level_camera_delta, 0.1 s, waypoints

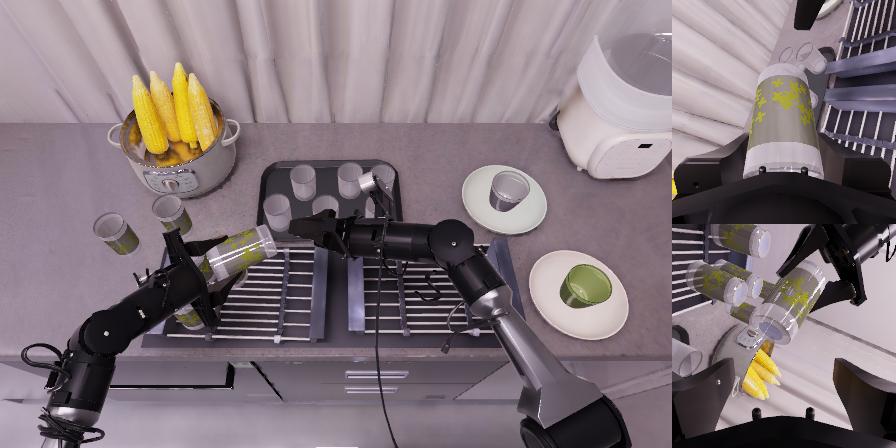R -48 581 330, -92 30 26, -37 -89 -25, 83. L -189 622 308, 53 45 72, 30 70 -65, 59. Camera 859, -1 86 51, 100 1 0

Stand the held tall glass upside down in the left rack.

R499498488489494511501 L525486497494498476488
